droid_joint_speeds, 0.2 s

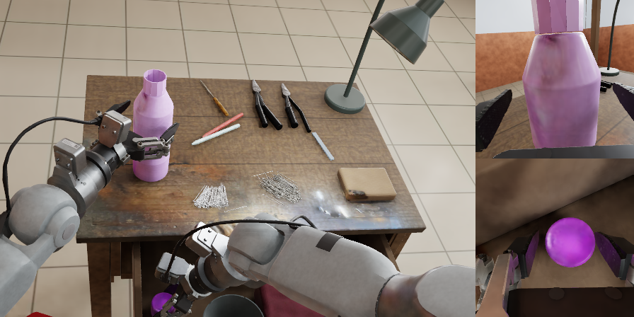R joints 27 78 -93 66 73 -23 -31, 543 111 -126, 4 47 -88, 99 -10 -1, 63. L joints 29 -56 -2 -85 -43 9 -2, 768 201 150, 96 -29 0, -29 -96 1, 100. Camera -3 1 817, 72 3 -69, 18 -97 15

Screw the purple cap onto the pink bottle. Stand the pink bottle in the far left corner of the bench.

[0.00, 0.00, 0.00, 0.00, -0.01, 0.01, -0.01, 0.77, 0.00, 0.00, 0.00, 0.00, 0.00, 0.00, 0.00, 0.40]
